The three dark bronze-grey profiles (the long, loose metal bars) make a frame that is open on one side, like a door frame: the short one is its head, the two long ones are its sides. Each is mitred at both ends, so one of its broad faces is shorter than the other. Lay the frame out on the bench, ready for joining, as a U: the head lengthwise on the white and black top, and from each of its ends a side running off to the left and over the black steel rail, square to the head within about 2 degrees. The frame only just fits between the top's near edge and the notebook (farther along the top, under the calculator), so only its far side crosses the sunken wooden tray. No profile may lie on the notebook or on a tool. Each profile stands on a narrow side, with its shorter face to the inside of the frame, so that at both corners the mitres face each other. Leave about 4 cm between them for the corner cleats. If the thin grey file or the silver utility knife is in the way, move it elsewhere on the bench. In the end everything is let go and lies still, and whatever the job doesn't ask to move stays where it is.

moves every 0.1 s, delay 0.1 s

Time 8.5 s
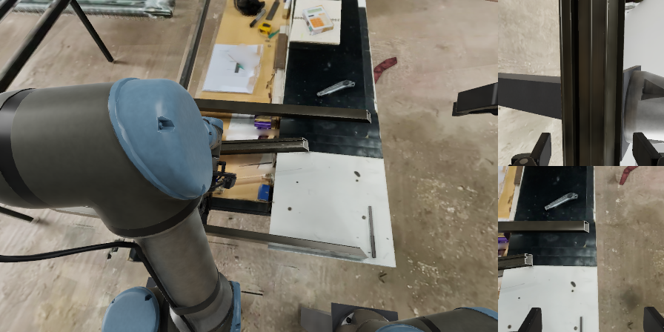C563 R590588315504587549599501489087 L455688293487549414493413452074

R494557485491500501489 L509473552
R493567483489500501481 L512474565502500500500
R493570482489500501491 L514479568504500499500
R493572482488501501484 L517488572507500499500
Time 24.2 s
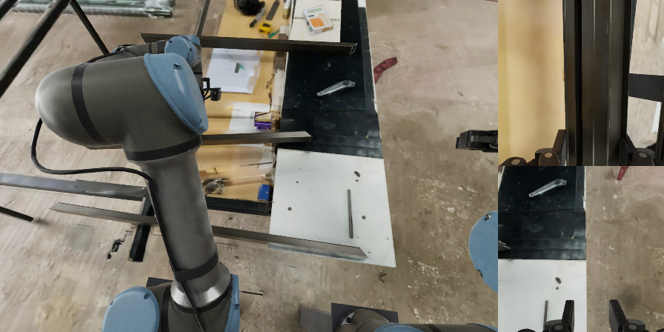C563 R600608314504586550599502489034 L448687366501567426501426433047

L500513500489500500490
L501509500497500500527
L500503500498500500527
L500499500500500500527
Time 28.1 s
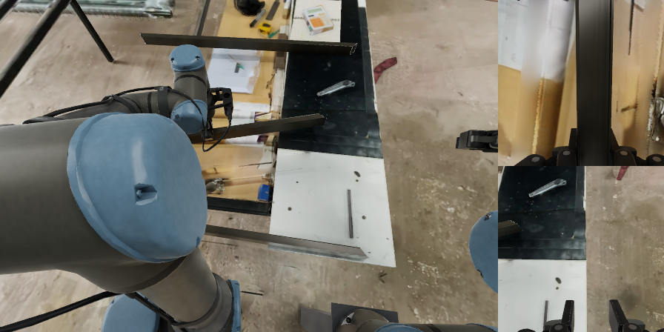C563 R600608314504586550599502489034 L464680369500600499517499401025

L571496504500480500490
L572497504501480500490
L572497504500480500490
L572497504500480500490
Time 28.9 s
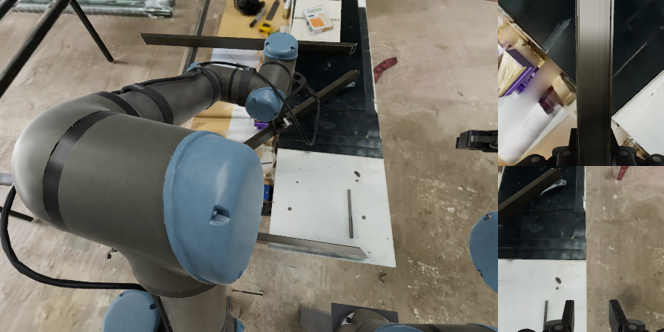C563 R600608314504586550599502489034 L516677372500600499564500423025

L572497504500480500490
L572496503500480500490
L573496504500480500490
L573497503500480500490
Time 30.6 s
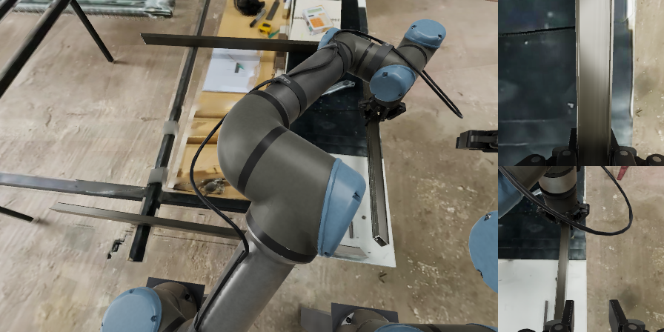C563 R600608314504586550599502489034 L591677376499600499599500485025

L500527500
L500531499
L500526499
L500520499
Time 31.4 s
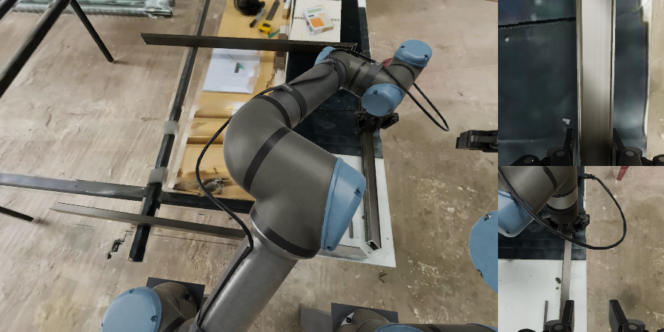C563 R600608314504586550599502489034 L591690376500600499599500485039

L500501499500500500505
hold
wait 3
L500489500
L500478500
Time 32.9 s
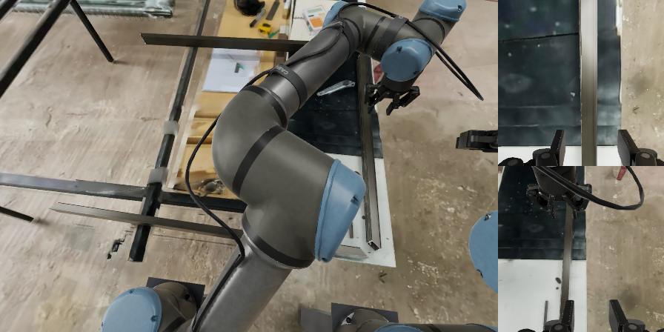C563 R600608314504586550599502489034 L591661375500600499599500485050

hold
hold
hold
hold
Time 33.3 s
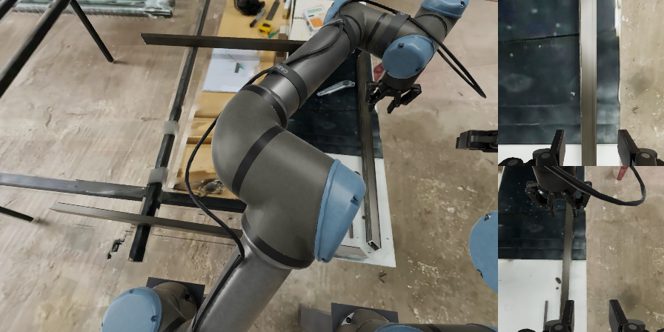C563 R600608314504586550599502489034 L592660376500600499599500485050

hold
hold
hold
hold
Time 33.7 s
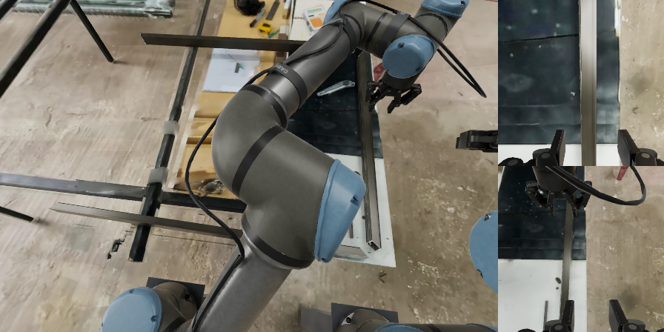C563 R600608314504586550599502489034 L592660376500600499599500485050

hold
hold
hold
hold
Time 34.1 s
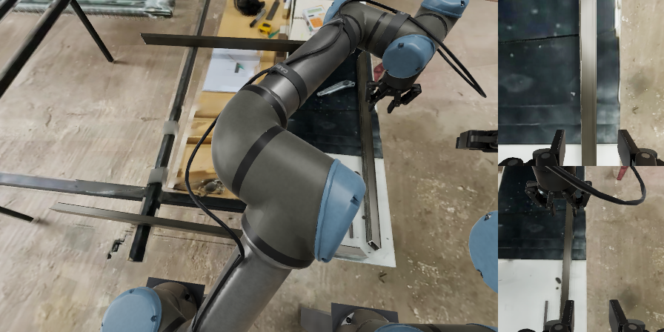C563 R600608314504586550599502489034 L591660376500600499599500485050

done
